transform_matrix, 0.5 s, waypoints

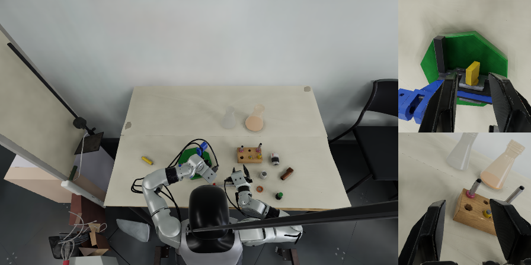R 286 -153 122, 98 2 -20, 10 -91 39, 42. L 293 26 108, 21 -7 -98, -70 69 -20, 29. Camera -96 17 1053, 53 1 -85, -3 -100 -3
right matrix: 0.175 0.096 0.980 0.286 0.405 -0.914 0.018 -0.153 0.898 0.394 -0.199 0.122; gripper: 0.042
left matrix: -0.683 -0.700 0.207 0.293 -0.724 0.685 -0.074 0.026 -0.090 -0.200 -0.976 0.108; gripper: 0.029

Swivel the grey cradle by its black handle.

right matrix: 0.271 -0.126 0.954 0.279 0.221 -0.957 -0.189 -0.196 0.937 0.262 -0.231 0.109
left matrix: -0.695 -0.714 0.084 0.341 -0.702 0.699 0.137 -0.025 -0.157 0.037 -0.987 0.068; gripper: 0.028
